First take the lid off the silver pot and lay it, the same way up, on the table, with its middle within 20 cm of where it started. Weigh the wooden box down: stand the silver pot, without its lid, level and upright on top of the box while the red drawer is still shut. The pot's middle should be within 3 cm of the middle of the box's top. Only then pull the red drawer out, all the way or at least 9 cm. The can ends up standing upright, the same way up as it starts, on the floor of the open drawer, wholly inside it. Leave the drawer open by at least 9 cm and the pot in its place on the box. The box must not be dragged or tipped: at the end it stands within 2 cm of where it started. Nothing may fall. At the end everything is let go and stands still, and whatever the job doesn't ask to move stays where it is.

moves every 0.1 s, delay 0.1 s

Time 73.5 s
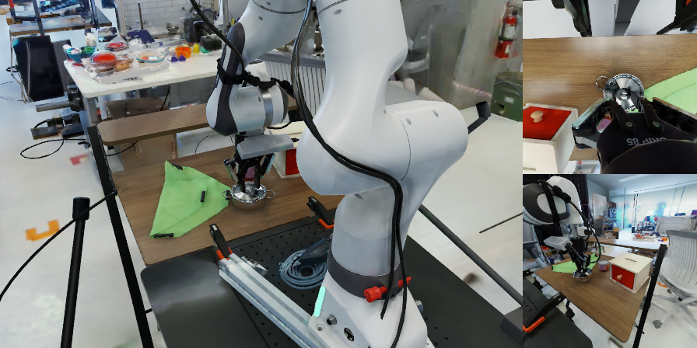C532 R492682511500600500409500458039e519526446

hold
hold
R500500499500501500460
R500500499500501500460
R500500499500501500462
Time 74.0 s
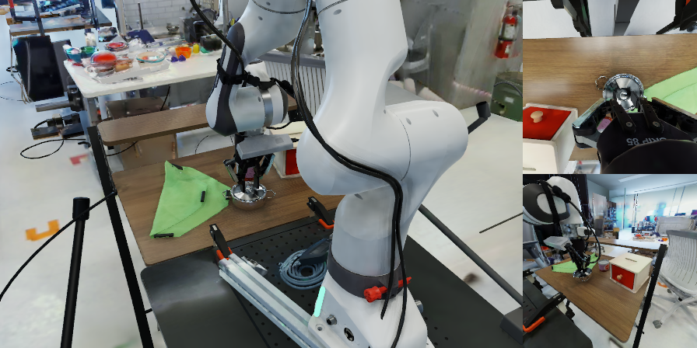C532 R492682511500600500409500458032e519526446

R500500500500501500472
R500500500500500500481
R500500499500500500483
R500500500500500500483
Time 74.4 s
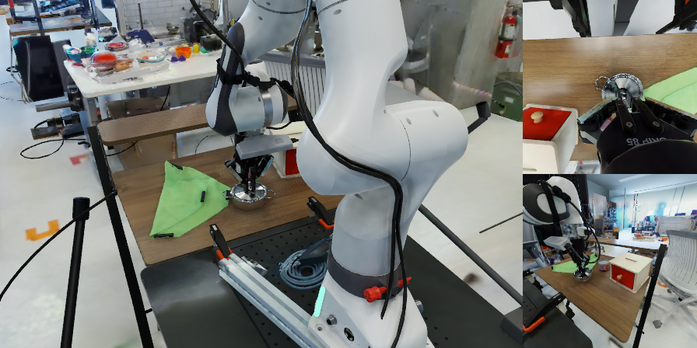C532 R492682511500600500409500459017e519526446

R500500500500500500483
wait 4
R500489499
R500478498
R494470484
R490463470
R483469443
R479476423
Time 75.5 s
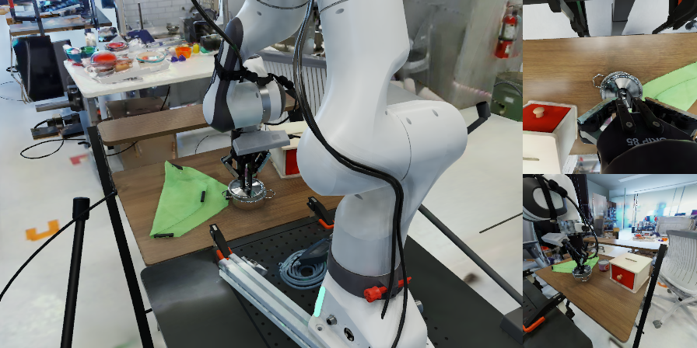C532 R489678510499600502409500459017e519523442

R481491420
R485503428
R494515451
R501524472
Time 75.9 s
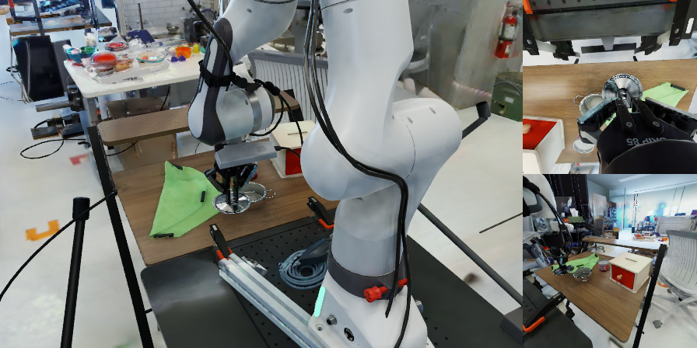C532 R480677489500600500409500459017e516518435

R505525489
R505526498
R504523501
R502519503
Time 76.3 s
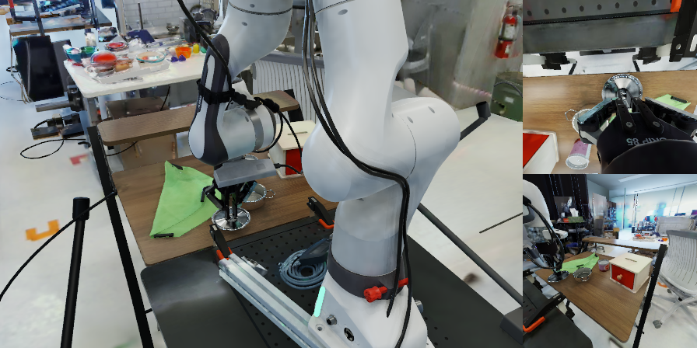C532 R481683483500600500409500459017e513521436

R501514505
R501510506
R501506505
R501503505
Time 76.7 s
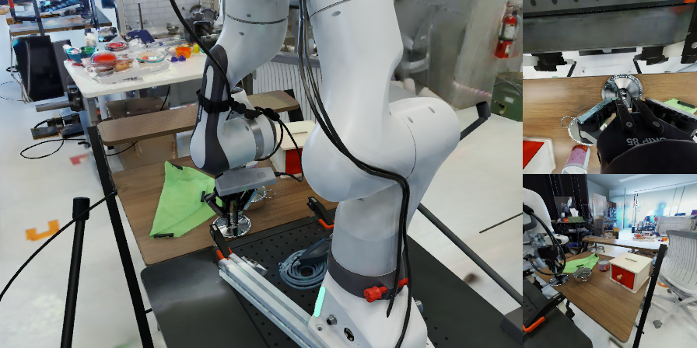C532 R481689483500600500409500459017e510524439

R501501505
R501499504
R501499504
R502499504
R502499503
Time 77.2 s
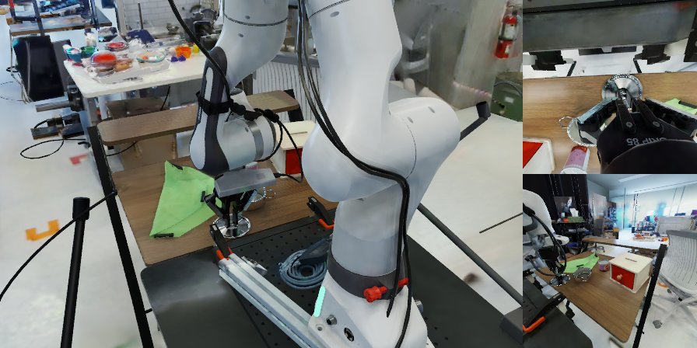C532 R481689483500600500409500459017e510525440

R502499503
R502500502
R502500501
hold
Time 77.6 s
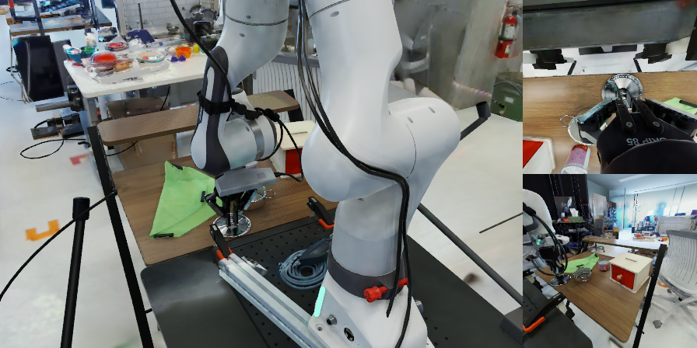C532 R481689484500600500409500459017e510525440

hold
hold
R500500499500500500519
R500500500500500500519
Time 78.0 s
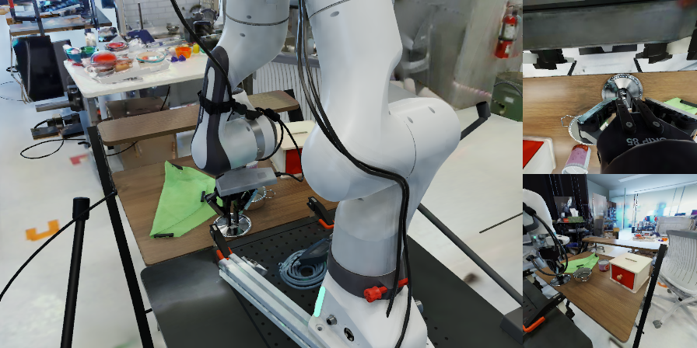C532 R481689484500600500409500459017e510525440

R500500499500500500519
R500500499500500500512
hold
hold
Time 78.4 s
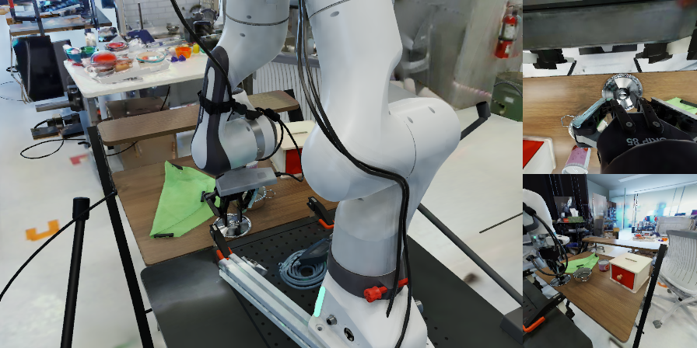C532 R481689484500600500409500459036e510525440

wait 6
R500490499
R500480499
R500462503
R501447506
R504446510498496500500
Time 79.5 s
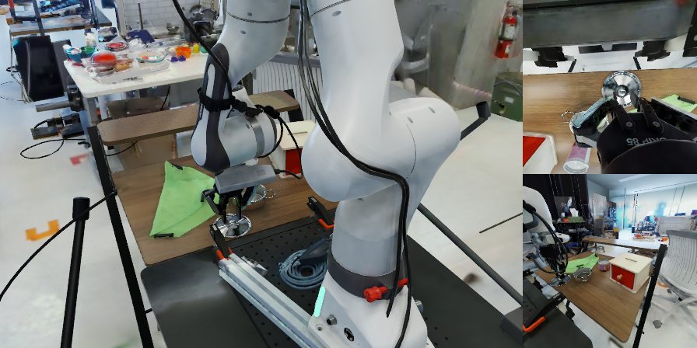C532 R480686485499600501409500459036e512523439

R507451513498492499500
R510463521498483499500
R510474528498476499500
R507485532497475499500
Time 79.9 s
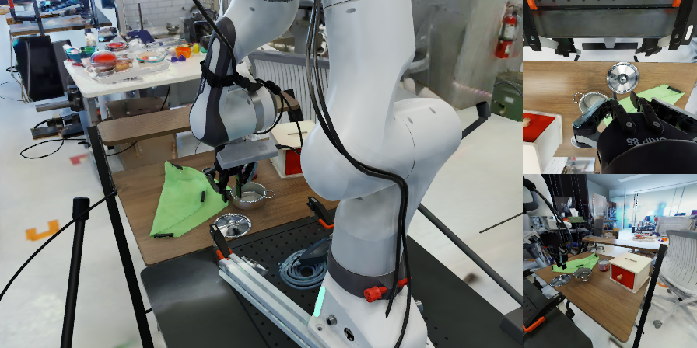C532 R481674491499600502413500451036e517517433

R504492533497476499500
R501497528497481499500
R499501522497484499500
R497503513497489499500
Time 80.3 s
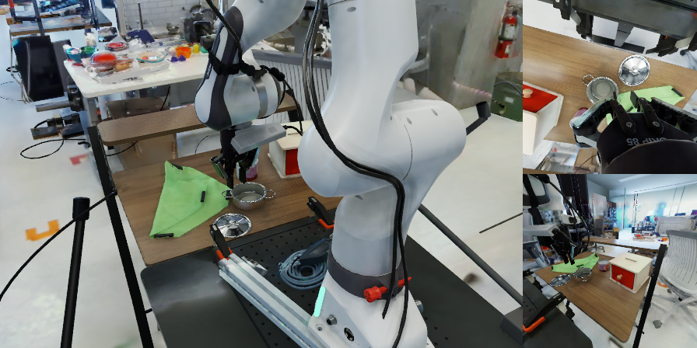C532 R484671500499600502424501435036e521517435

R497503506497493500500
R497502502497495500500
R497500501497497500500
R497499501497497500500
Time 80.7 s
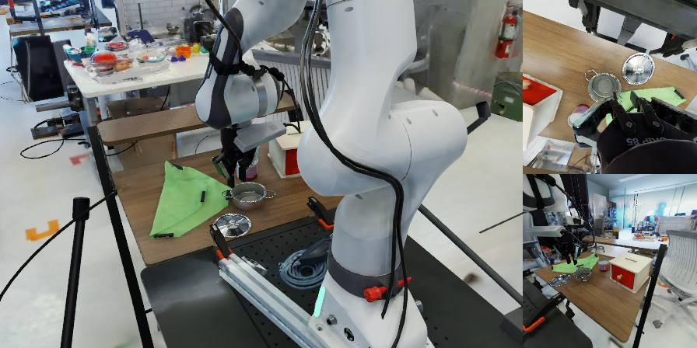C532 R484672503499600502428501431036e521518437

R497498501497497500500
R498499501
hold
hold
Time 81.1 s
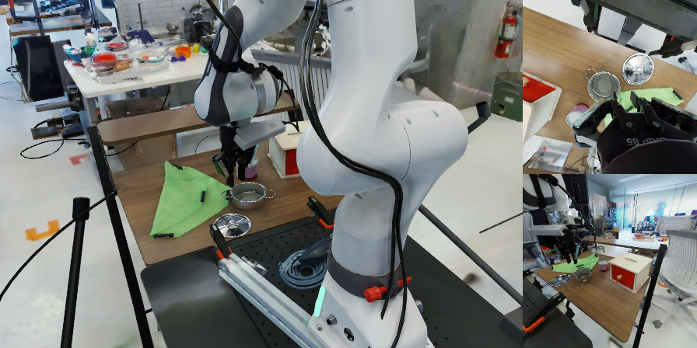C532 R483671503500600500430500429036e521518437

hold
hold
hold
hold
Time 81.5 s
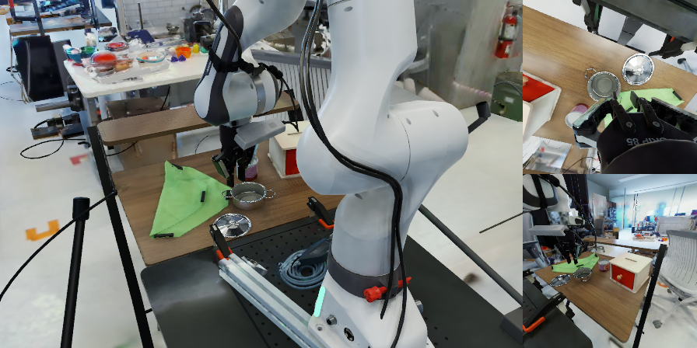C532 R483672503500600499430499428036e521519438

hold
hold
R500509500
R500520500
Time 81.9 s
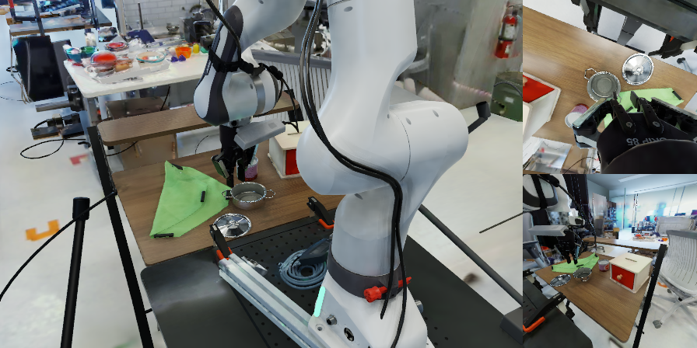C532 R483672503500600499430499429036e521519438

R500531500
R500538503
R500537505
R500533507
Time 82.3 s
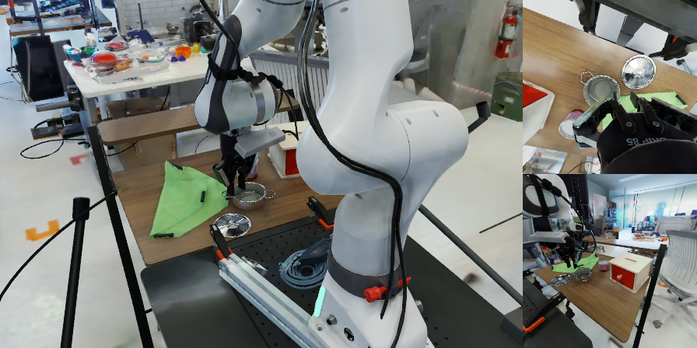C532 R483677501500600497430498429036e520521441

R501526508503500500500
R501520509504500500500
R501512508504500500500
R501507507504500500500
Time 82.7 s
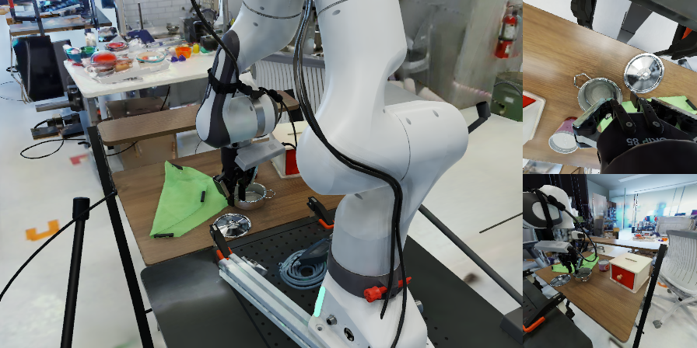C532 R483686501499600497430497429036e518527446

R501503506503500499500
R501501506503500499500
R501501506503500499500
R502501505503500499500
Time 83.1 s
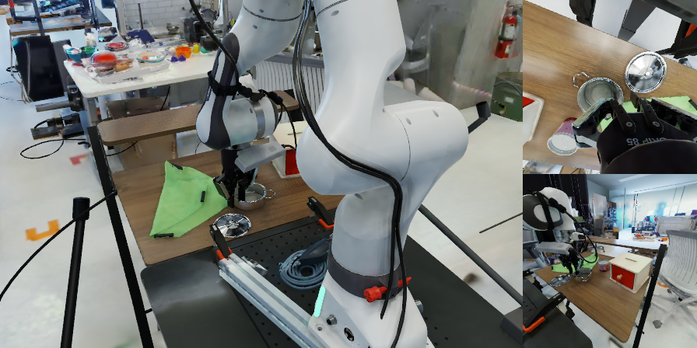C532 R483687502499600497430497429036e517528447

R501501504
R500501502
hold
hold
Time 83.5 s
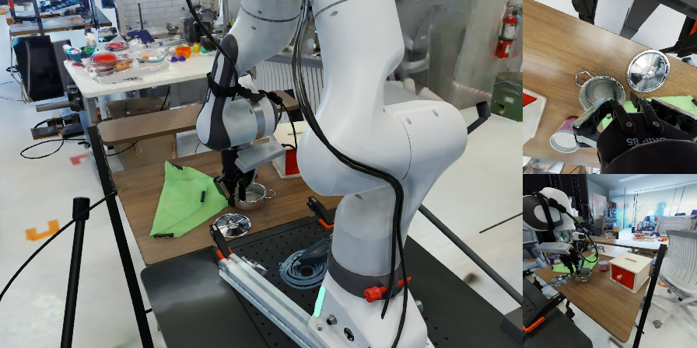C532 R483687503500600499430499429036e516528447

hold
hold
hold
hold
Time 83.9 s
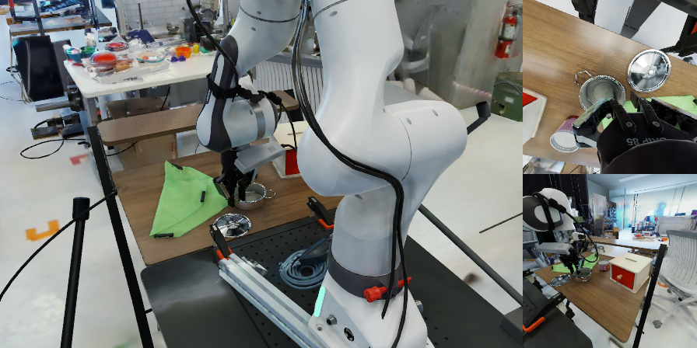C532 R483687503500600500430500429036e516528447

hold
R501500499500500500464
R501500499500500500464
R501500499500500500466
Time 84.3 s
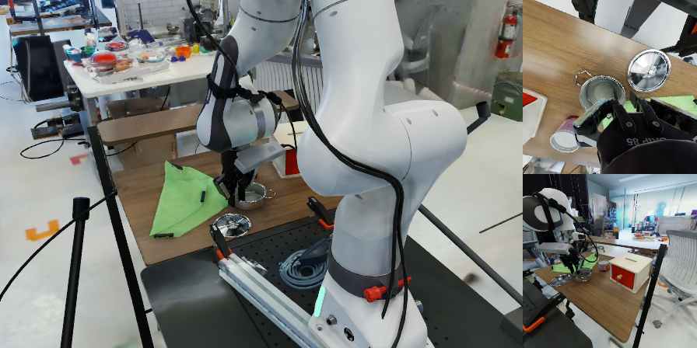C532 R483687503500600500430500429029e516528447

R501500499500500500476
R501499499500500500485
R501499500500500500494
hold
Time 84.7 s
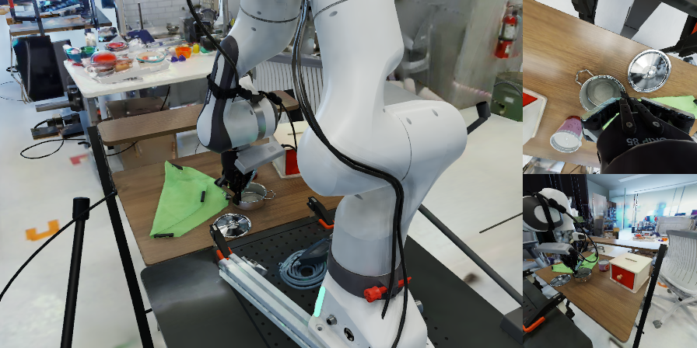C532 R483688503500600500430500429003e516528447

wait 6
R503490503500501500496
R505480506500502500496
R509459514500505500496
R513439519499508500496
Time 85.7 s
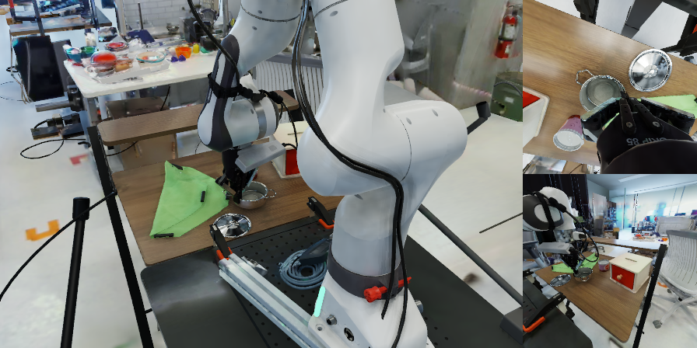C532 R484686505500600501429500430003e517527446

R517422525499510500496
R519413529498511501496
R523418538498513501496
R526427545498515501496
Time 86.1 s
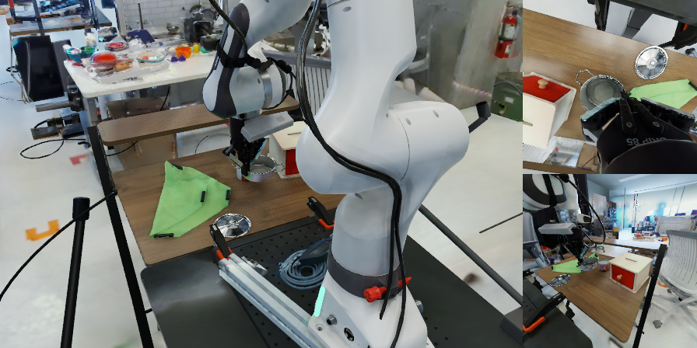C532 R490667514501600502423502437003e523519439

R531449556497517502496
R533468564497518502496
R534486570497518502496
R534499575496518502496
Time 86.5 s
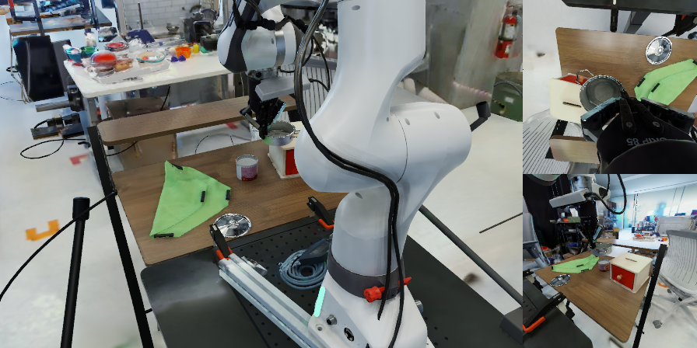C532 R501650527501600503415503448003e529515435

R527508572496517502496
R522512568496515503496
R512517556497512503496
R505521546497510503496
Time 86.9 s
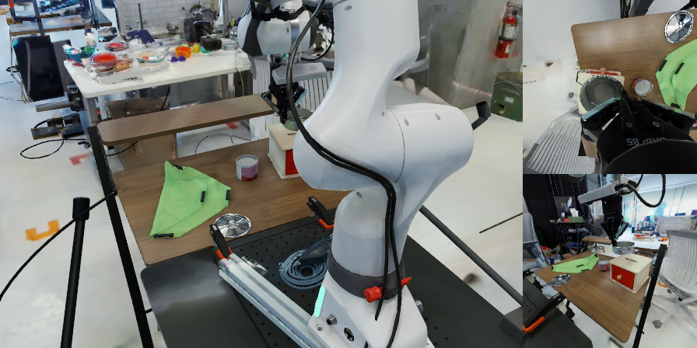C532 R517649548502600503406503465003e531522445

R498524532497506503496
R493525522497503503496
R490523514497502503496
R489520510497501503496
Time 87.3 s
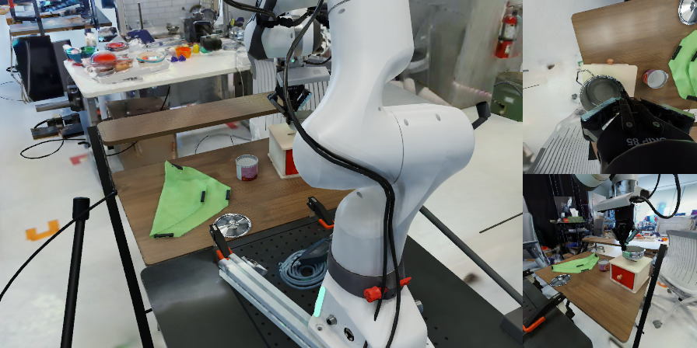C532 R520654556503600502404503471003e531529452

R488515508498501504496
R488512507498501504496
R489508507498501504496
R489506506499501504496
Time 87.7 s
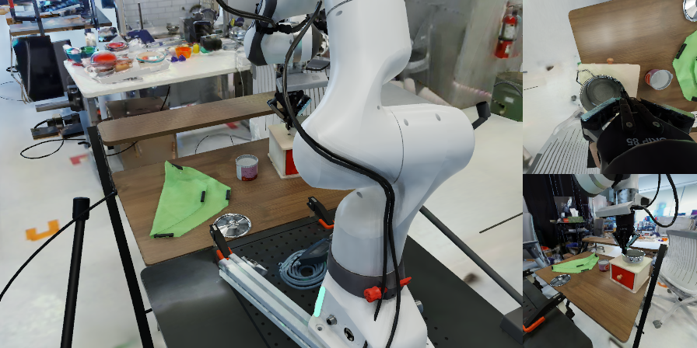C532 R520659557503600501404503471003e530532455

R489504506499501504496
R488503505499500503496
R488503506499500503496
R488503505499500503496
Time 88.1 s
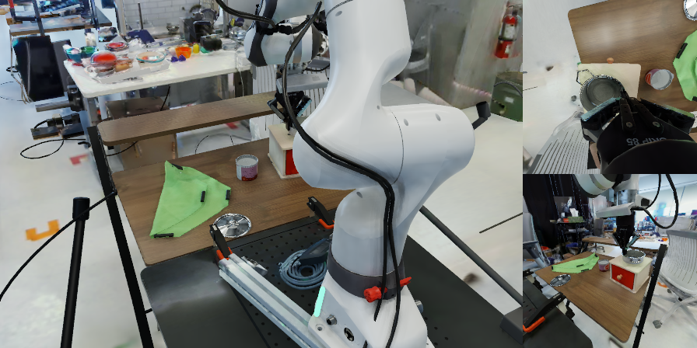C532 R520659558503600501404503472003e530533455

R489503504499500503496
R491503502
R494502500
R497500499
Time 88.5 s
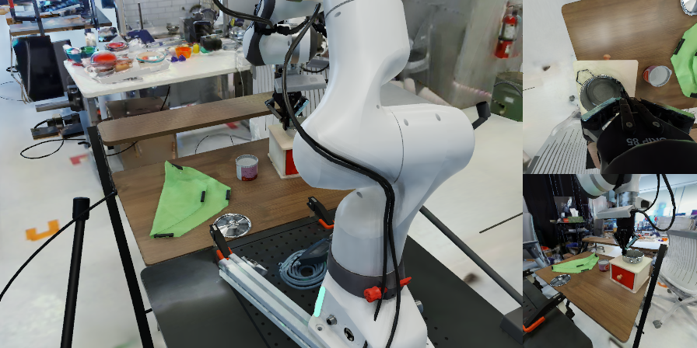C532 R518660559500600501404500473003e530534456

hold
hold
hold
hold
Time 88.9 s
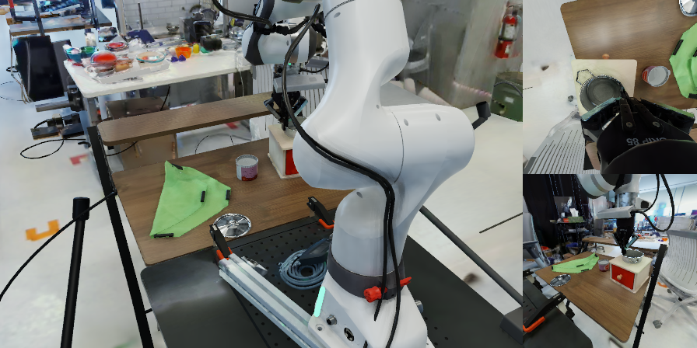C532 R517660559500600500404500472003e530535457

hold
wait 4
R501499499500500500526
R501499499500500500526
R501499499500500500526
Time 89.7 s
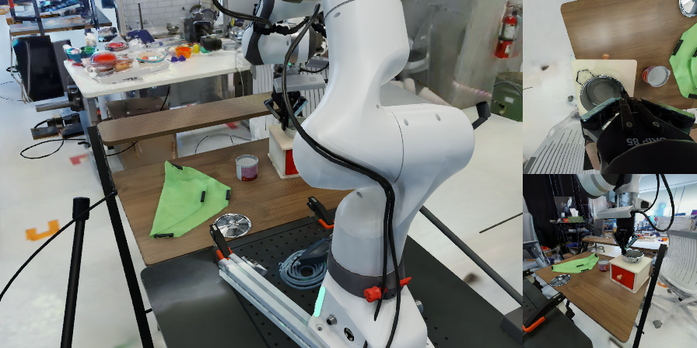C532 R517660559500600500404500472009e530535457

R501499499500500500516
R501499499500500500508
hold
hold
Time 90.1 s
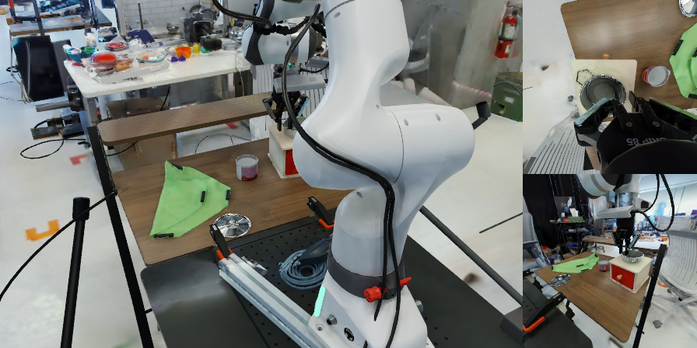C532 R517660559500600500404500472030e530534456

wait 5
R501489498
R501478498
R506468489501500500514
R511462481503500500514
R524472459507500500512
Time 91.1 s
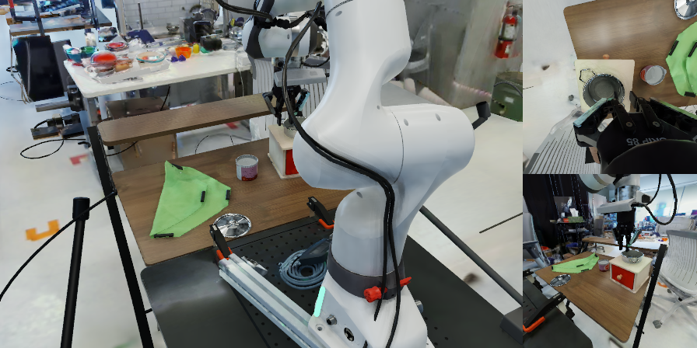C532 R518655559499600501404499472036e531531454

R534484440511500500500
R541500428515500500500
R544511420517500500500
R536530433516500500500
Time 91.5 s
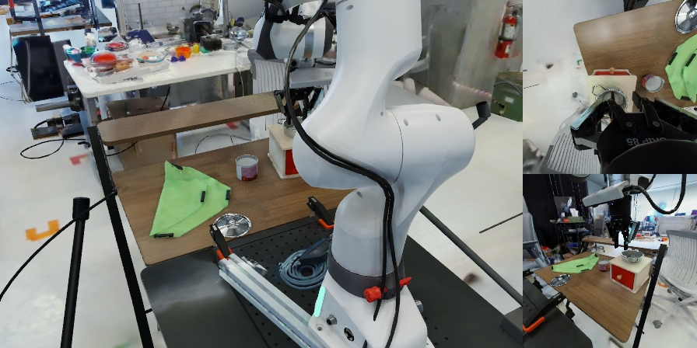C532 R527651546499599510404501473044e534520443

R527545449515500500500
R515556474513500500500
R505563495511500500500
R498557514508500500500
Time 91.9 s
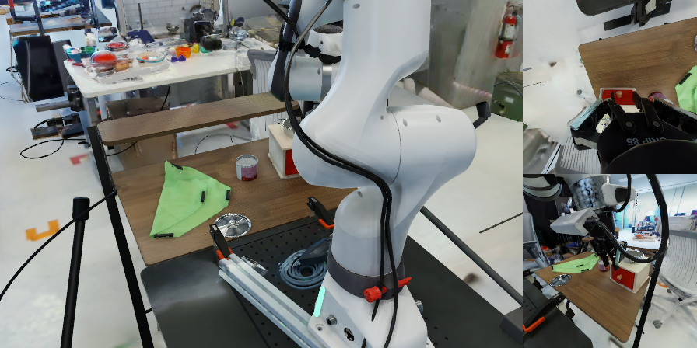C532 R536663529499597522404505473044e537517439

R495550526507500500500
R493536533505500501500
R493525537505500501500
R493516536504500501500
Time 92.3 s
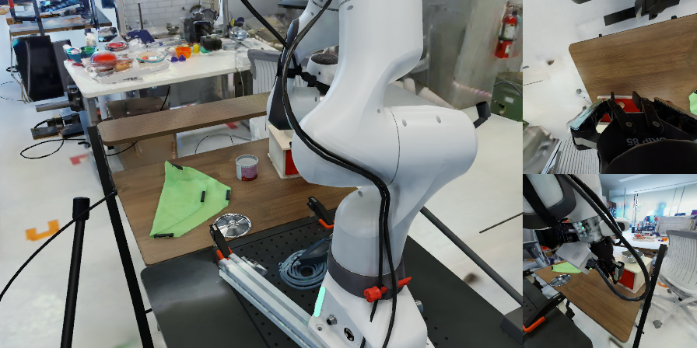C532 R535676531499597526404507473044e537525449

R494511533504500501500
R494509526503500501500
R495508519
R496507514
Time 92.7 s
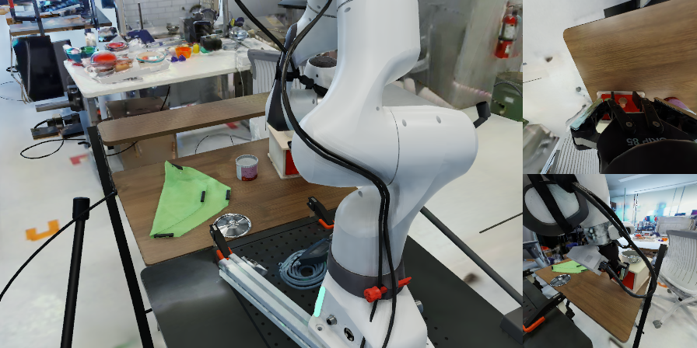C532 R534678537499596527404507473044e537528452

R496506512
R496505511
R496505511
R497505510
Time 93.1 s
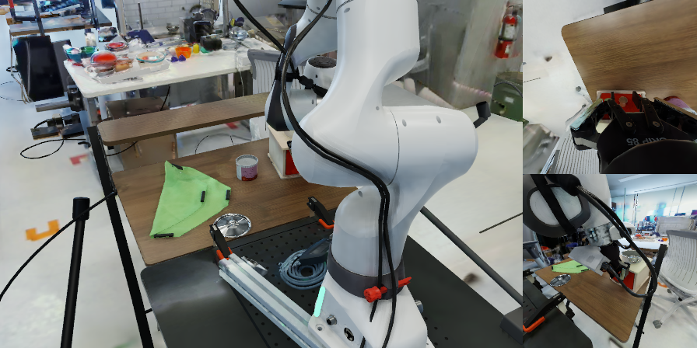C532 R534679538499596528404507474044e537529453

R499504507
R500503504
R500501502
hold
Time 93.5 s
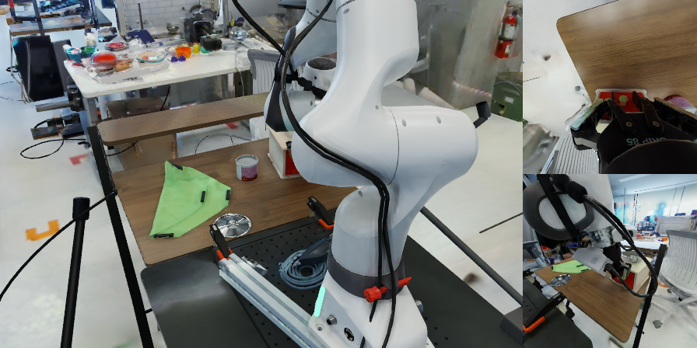C532 R533680540498596528404506474044e537531455

R500498500
R500498499
R500498498
R500498498
